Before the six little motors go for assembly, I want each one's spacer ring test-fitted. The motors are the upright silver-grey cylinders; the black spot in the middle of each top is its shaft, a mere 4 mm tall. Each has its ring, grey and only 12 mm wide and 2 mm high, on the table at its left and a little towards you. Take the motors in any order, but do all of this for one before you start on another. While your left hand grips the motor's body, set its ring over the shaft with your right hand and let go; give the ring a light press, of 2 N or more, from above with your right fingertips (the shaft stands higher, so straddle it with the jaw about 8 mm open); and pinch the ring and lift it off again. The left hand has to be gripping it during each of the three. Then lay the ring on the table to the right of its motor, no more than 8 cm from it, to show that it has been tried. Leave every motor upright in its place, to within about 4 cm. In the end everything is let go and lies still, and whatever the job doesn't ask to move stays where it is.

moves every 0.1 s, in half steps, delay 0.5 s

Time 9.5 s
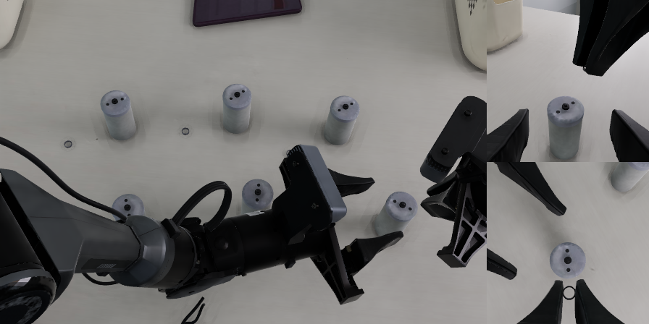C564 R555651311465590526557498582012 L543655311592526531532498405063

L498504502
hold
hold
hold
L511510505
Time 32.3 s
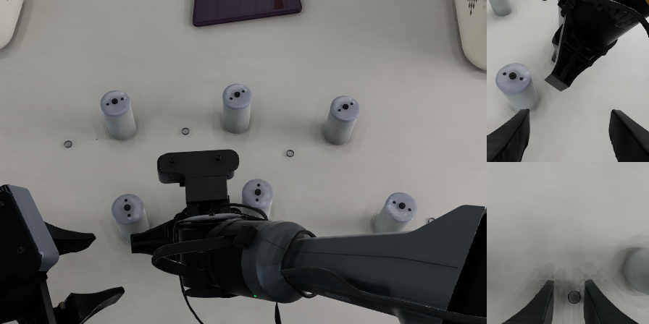C564 R495675313495590544600502508024 L469654295569562537550497413061

R506506497
R504506498
R504494500
R504480502
R504468502
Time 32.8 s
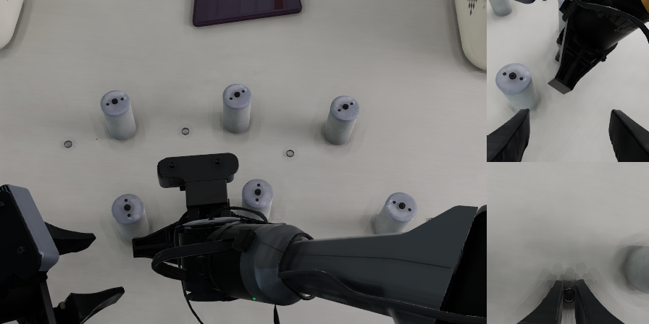C564 R495676312495590544600501509012 L469654295569562537550497413061

R502456502
R500450504
R497448508
R493456511
R491464511503502506500
R491470511503502506500
R491472511503502506500
R489474511505502505500
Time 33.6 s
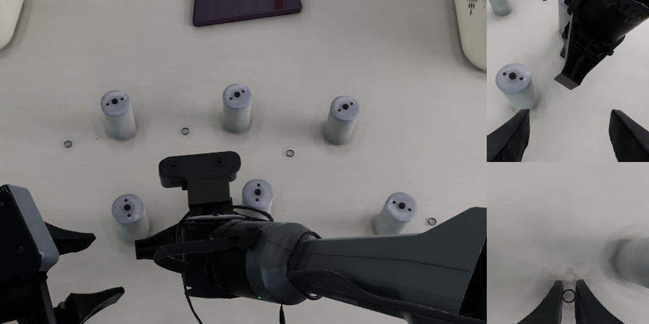C564 R497673311497591542600499510012 L469654295569562537550497413061

R489474511505502505500
R493478509
R495486507
R498494504
hold
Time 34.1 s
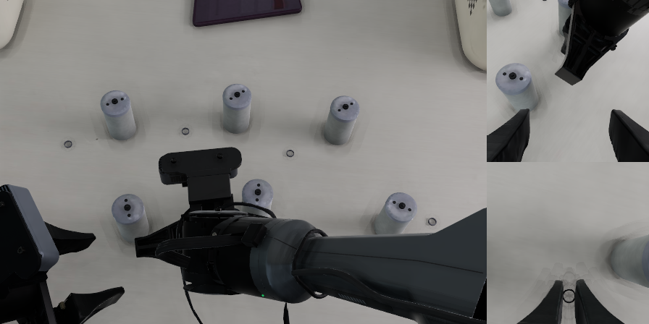C564 R497671311497591541599499510012 L469654295569562537550497413061

hold
hold
R502492500500496500500
R502484500500490500500
R508464501500474498500
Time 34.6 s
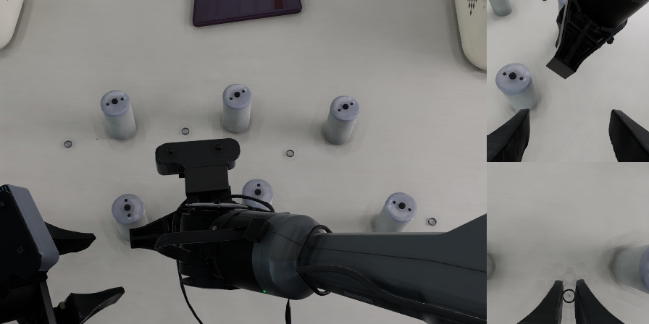C564 R496668312495590543600501509012 L469654295569562537550497413061

R512452501500460498500
R522444499500442498500
R526440501500428498500
R530450502502418498500 L513500507502500498500
R533460504502412498500 L526500513504500496500
R535480506502414500500 L560498533507500489500
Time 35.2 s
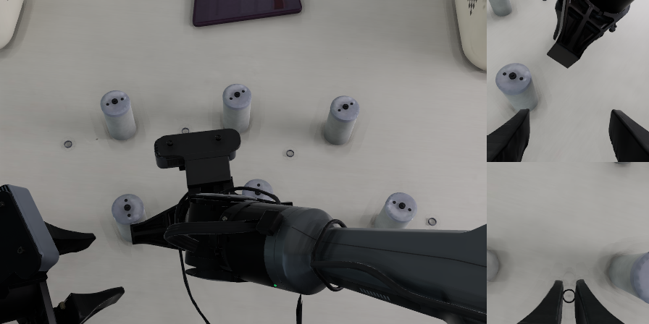C564 R496664313492590543599501516012 L469654295569562537550497413061

R523490503502436502500 L548500531505498491500
R527496505502434502500 L566498545509498487500
R533500508502432502500 L593502557512498480500
R541504509502422500500 L623506572515498476500
R537504504502428500500 L617510573517496476500
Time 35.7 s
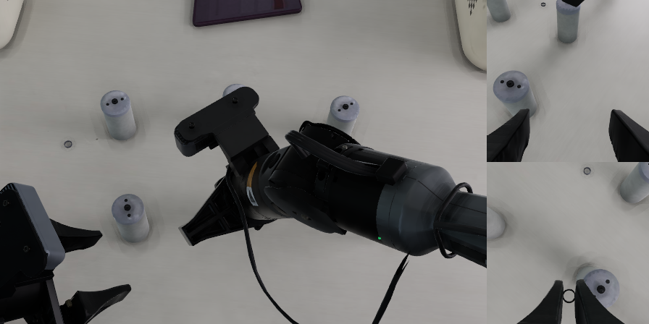C564 R504653315476591533580499561012 L472653296570561538549498413061

R529506503500438500500 L602516565516496478500
R518506502500458500500 L572516544510498485500
R510508501498472500500 L548514529507500491500
R504508500498486500500 L526510513504500496500
R498508500498492502500 L512508503
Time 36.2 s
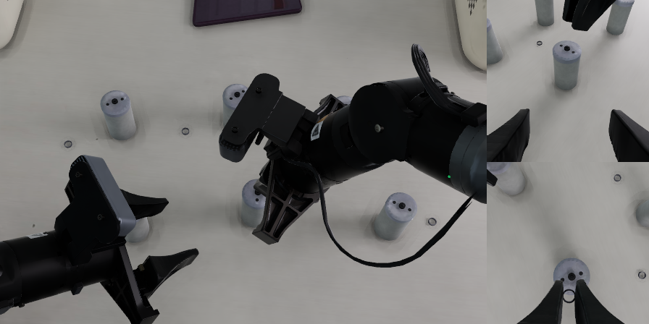C564 R512651317462591518542500591012 L490654307576550542549498413061

R498508498 L506506499
R496508498 L504504498
R498510498 L502504498
R498510498 L502504498
R498508500 L502504498
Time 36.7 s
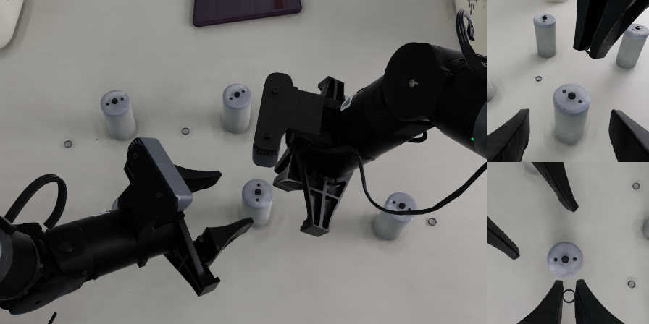C564 R516650318459591509518498598012 L502657315579541545550498413061

R498506500
hold
hold
hold
hold
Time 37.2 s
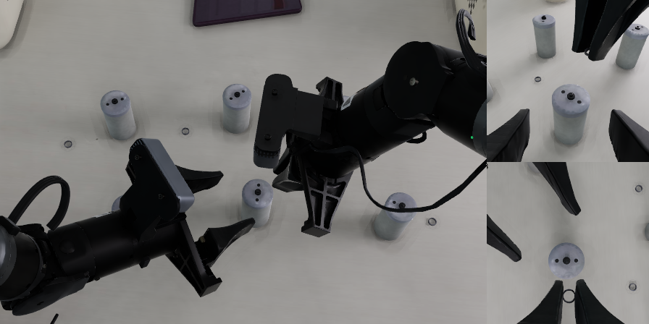C564 R516651318458590508517499599012 L502657315579541545550498413061

L509512505
L519522510
R484506502 L537540522
R468512504 L550552532
R462520506 L546546529
R463524510 L535534522
R475520511 L520516512
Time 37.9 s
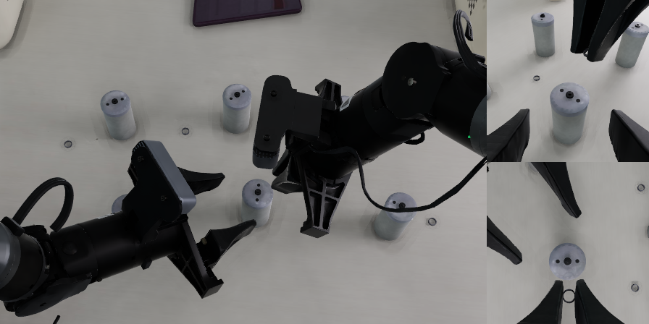C564 R515651318458590508517500599012 L503659315579541545550498413061

R485512510 L509506507
R491504507 L500498504
R495502505 L498496500
R495502505 L496498500502500498464
R496502502 L496502500502500500464
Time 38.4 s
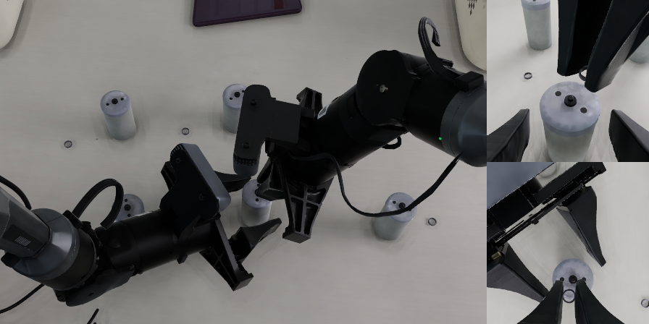C564 R511656317458591505516501599012 L511668319579541545550498413061

L496502500502500500478
L496504498500500502492
L496504498498500502492
L496506498498500502492
L496506498
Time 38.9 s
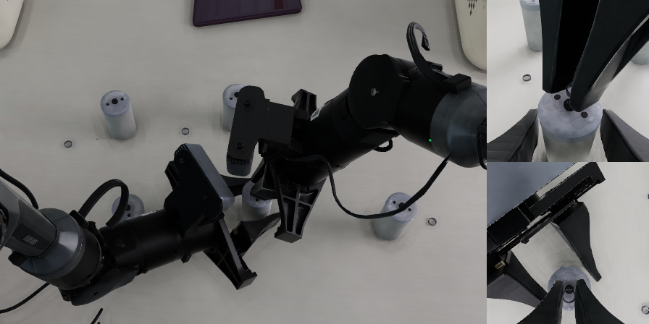C564 R510657318458590506517501599012 L512668320580540545550499413041

L496504498
L496504498
L496504498
L496504498
L496504498
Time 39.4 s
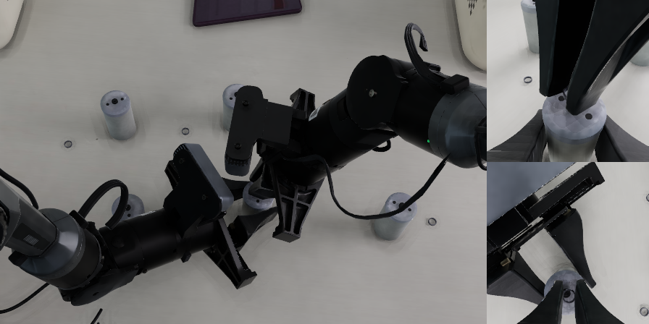C564 R510657319458590507517500599012 L512668320580540545550499413035

L496504498
L498504498
L498504498
L498504498
L498504498
L498504498
L500502498
hold
hold
R500502500
R500504498
R500506498
R498506498
R498504500
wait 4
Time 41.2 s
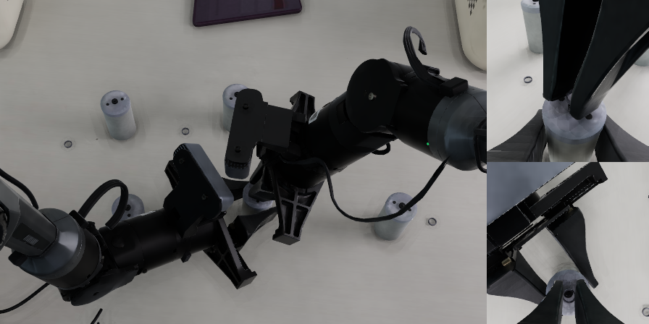C564 R510658318458590507517500599011 L512668320580540545550499413035

hold
hold
hold
R500500500500500500508
R500500500500500500508
R500500500500500500505
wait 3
R502494500
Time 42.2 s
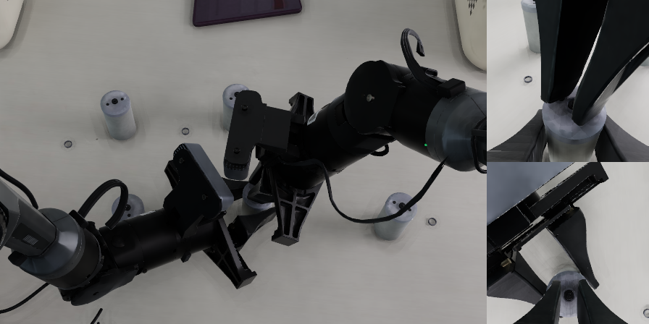C564 R509658318458590507517500599017 L511668320580540545550499413035

R504488502
R504486502
R504484500
R502488502
R502492502
R502496502500500500489
R502500502500500500489
R504506502500500500495
R506512499
R508516499
R508516501
R508514501
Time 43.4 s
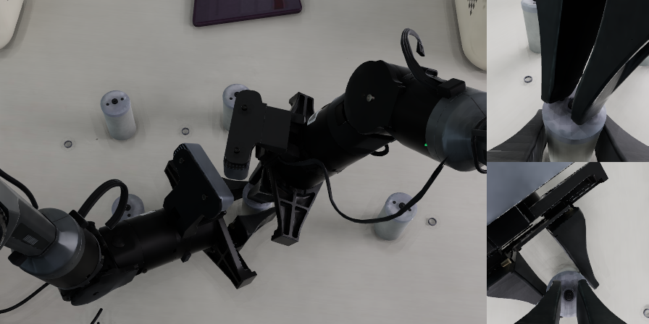C564 R509658318458590507517500599011 L511668320580540545550499413035

R510514501
R510514501
R510514501
R510514501
R510514501
